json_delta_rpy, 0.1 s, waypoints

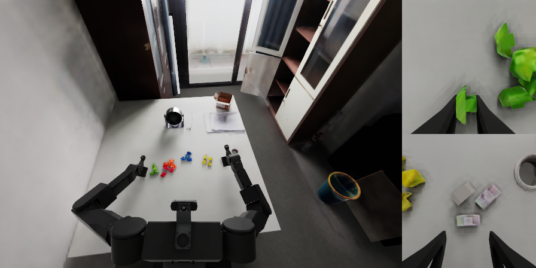R 537 -255 70, 42 11 -90, 26 -97 0, 50. L 475 342 18, 33 -7 -94, -21 -98 0, 21. Camera -98 -53 1158, 63 -1 -77, -1 -100 1

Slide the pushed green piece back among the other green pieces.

{"right": {"position": {"x": 0.5, "y": 0.2, "z": -0.6}, "rotation": {"roll": 0.3, "pitch": 0.2, "yaw": -0.6}, "grip": 0.51}, "left": {"position": {"x": 8.2, "y": -1.3, "z": 7.5}, "rotation": {"roll": -0.1, "pitch": -0.2, "yaw": 0.1}, "grip": 0.16}}
